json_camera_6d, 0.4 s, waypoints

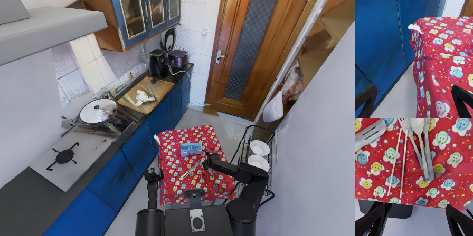R 259 395 1167, 3 68 73, 97 -19 14, 81. L -185 426 1206, -8 -38 92, 100 -7 5, 99. Camera 1253, -1 -70 -71
{"right": {"position": [0.259, 0.395, 1.167], "rotation": [-0.231, -0.707, 0.668, 0.973, -0.186, 0.139], "gripper": 0.081}, "left": {"position": [-0.185, 0.426, 1.206], "rotation": [-0.042, -0.924, -0.380, 0.996, -0.068, 0.054], "gripper": 0.099}}

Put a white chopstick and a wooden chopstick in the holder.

{"right": {"position": [0.234, 0.403, 1.214], "rotation": [-0.174, -0.617, 0.768, 0.984, -0.146, 0.106], "gripper": 0.069}, "left": {"position": [-0.185, 0.423, 1.204], "rotation": [-0.042, -0.924, -0.381, 0.996, -0.068, 0.054], "gripper": 0.099}}
